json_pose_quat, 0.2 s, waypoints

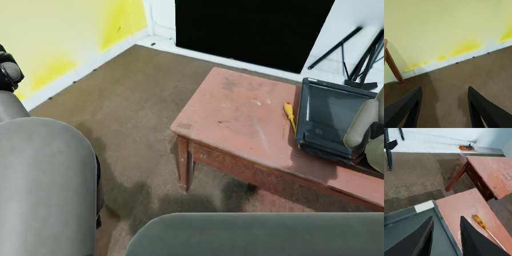R 484 -610 325, 30 -87 -39, -76 -47 46, 29. L 512 580 245, 71 67 -21, 67 -74 -10, 50. Base. Camera 63 61 482, 67 -1 -74, 0 -100 1
{"right": {"position": [0.484, -0.610, 0.325], "rotation": [0.425, 0.781, -0.295, 0.350], "gripper": 0.029}, "left": {"position": [0.512, 0.580, 0.245], "rotation": [0.261, -0.735, -0.251, -0.573], "gripper": 0.050}, "base": [0.000, 0.000, 0.000]}

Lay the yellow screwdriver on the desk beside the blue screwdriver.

{"right": {"position": [0.484, -0.609, 0.324], "rotation": [0.427, 0.780, -0.295, 0.350], "gripper": 0.030}, "left": {"position": [0.512, 0.580, 0.246], "rotation": [0.261, -0.733, -0.250, -0.576]}, "base": [0.000, 0.000, -0.001]}
